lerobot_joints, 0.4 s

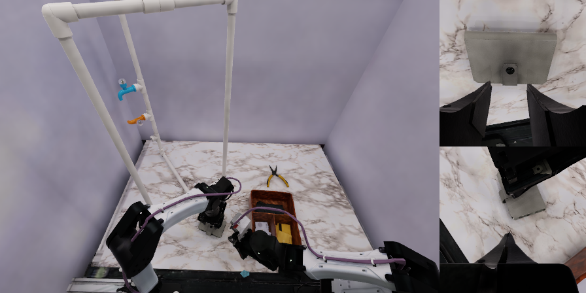R joints 71 74 30 18 18 7, 161 24 106, 56 70 -43, 78 -62 1, 0. L joints -41 97 66 -47 -5 -22, 236 102 58, 21 -7 -98, -32 -95 -1, 40. Camera -85 68 834, 71 0 -71, 2 -100 1
{"right_j1.pos": 70.9, "right_j2.pos": 74.1, "right_j3.pos": 30.1, "right_j4.pos": 17.6, "right_j5.pos": 18.1, "right_j6.pos": 7.1, "right_grip.pos": 0, "left_j1.pos": -41.4, "left_j2.pos": 96.7, "left_j3.pos": 66.1, "left_j4.pos": -47.2, "left_j5.pos": -4.9, "left_j6.pos": -22.1, "left_grip.pos": 45}

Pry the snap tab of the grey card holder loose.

{"right_j1.pos": 70.9, "right_j2.pos": 74.1, "right_j3.pos": 30.1, "right_j4.pos": 17.6, "right_j5.pos": 18.1, "right_j6.pos": 7.1, "right_grip.pos": 0, "left_j1.pos": -41.5, "left_j2.pos": 97.2, "left_j3.pos": 64.7, "left_j4.pos": -45.1, "left_j5.pos": -4.7, "left_j6.pos": -21.1, "left_grip.pos": 45}
